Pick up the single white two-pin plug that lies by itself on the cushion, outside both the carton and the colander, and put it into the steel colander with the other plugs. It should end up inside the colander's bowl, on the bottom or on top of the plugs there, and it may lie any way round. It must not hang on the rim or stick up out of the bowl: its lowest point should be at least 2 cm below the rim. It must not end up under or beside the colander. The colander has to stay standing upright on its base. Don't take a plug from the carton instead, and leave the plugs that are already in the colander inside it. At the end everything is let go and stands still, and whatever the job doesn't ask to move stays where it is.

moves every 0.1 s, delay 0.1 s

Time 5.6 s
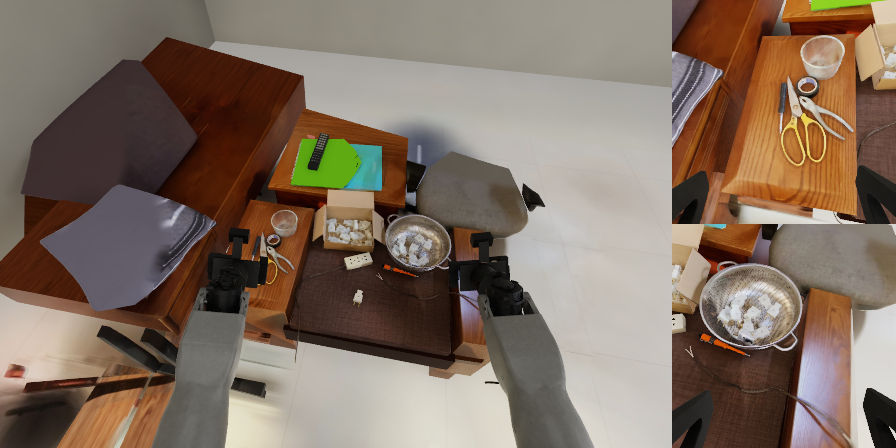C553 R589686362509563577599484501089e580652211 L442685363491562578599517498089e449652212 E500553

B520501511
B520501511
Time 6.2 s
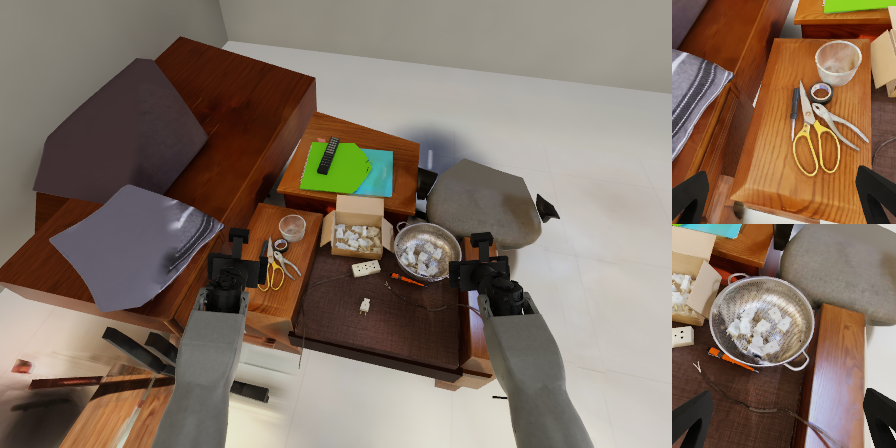C553 R589686362509563577599484501089e580652211 L442685363491562578599517498089e449652212 E500553

B520501511
B520501511
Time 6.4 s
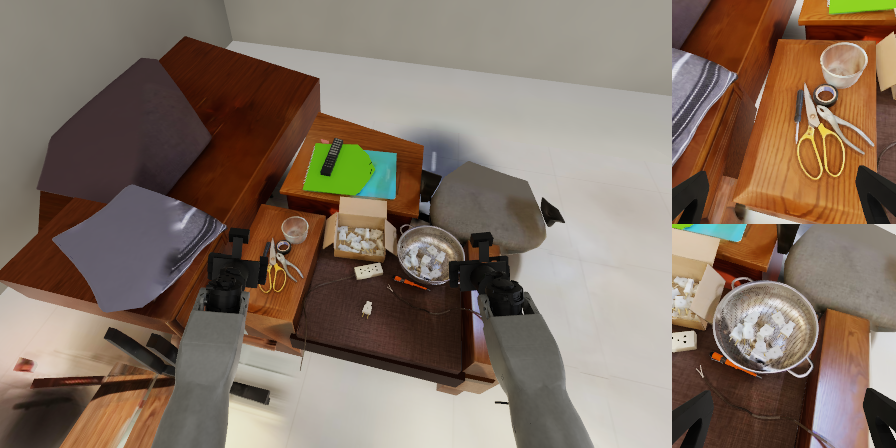C553 R589686362509563577599484501089e580652211 L442685363491562578599517498089e449652212 E500553

B520501511
B520501511
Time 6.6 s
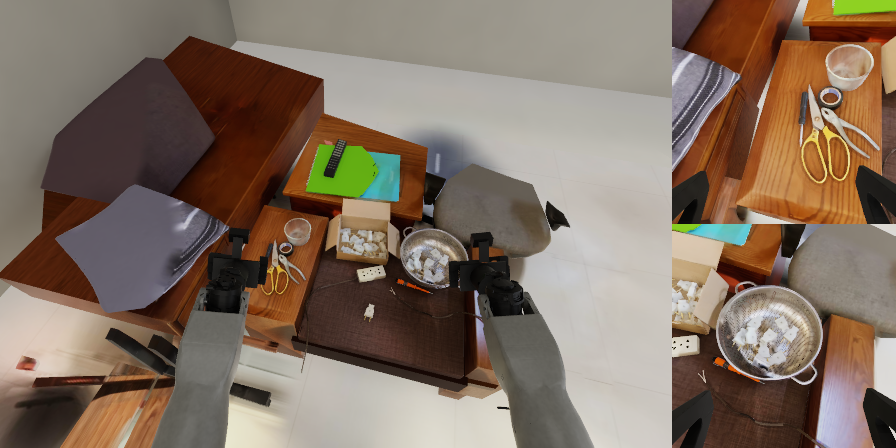C553 R589686362509563577599484501089e580652211 L442685363491562578599517498089e449652212 E500553

B520501511
B520501511
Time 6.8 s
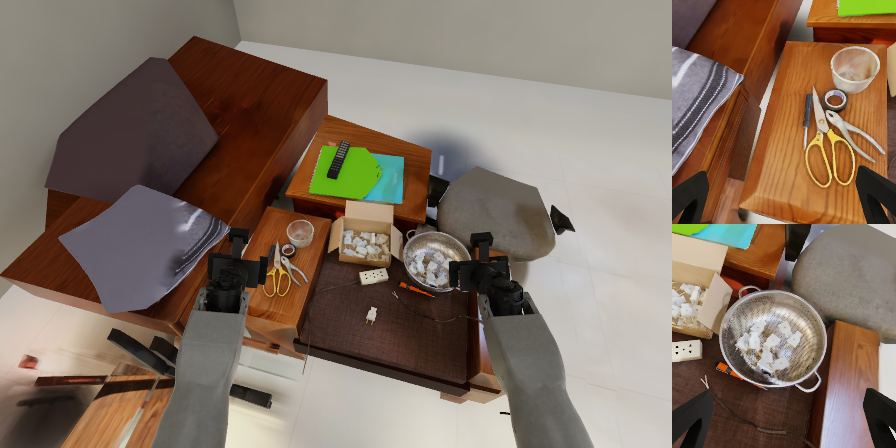C553 R589686362509563577599484501089e580652211 L442685363491562578599517498089e449652212 E500553

B520501511
B520501512
